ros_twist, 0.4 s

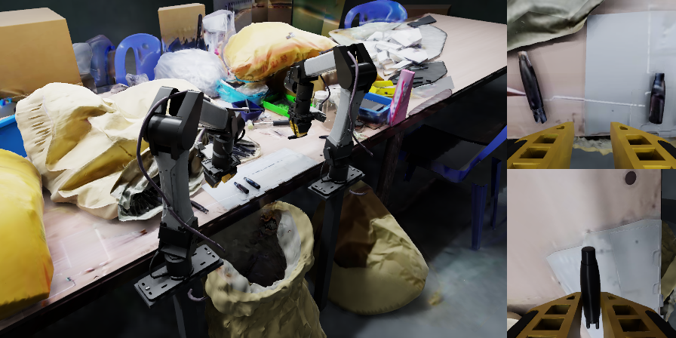R 228 -350 98, 3 7 -100, -96 27 -1, 13. L 183 51 80, 27 -5 -96, 0 -100 5, 29. Camera -607 595 736, 64 -55 -54, -65 -76 0

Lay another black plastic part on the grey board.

right_twist: {linear: {x: -0.015, y: 0.174, z: 0.000}, angular: {x: 0.01, y: 0.01, z: 1.60}}
right_gripper: {position: 0.000}
left_twist: {linear: {x: 0.005, y: 0.123, z: -0.031}, angular: {x: 0.12, y: -0.28, z: 0.24}}
left_gripper: {position: 0.029}
